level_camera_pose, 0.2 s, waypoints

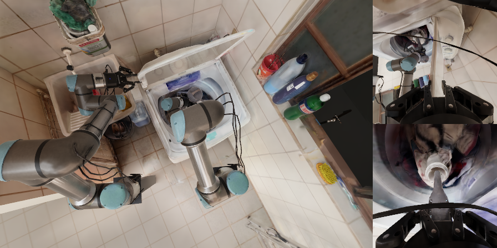R 109 1203 493, 59 70 39, -56 1 83, 62. L -217 842 465, 89 35 30, -20 -30 93, 34. Camera 993, 5 97 25, 100 -5 0
R527801373559570539444501583062 L446711366589535530480470593034

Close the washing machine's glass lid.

R527822373559570539444501583022 L446711366589535530480470593033
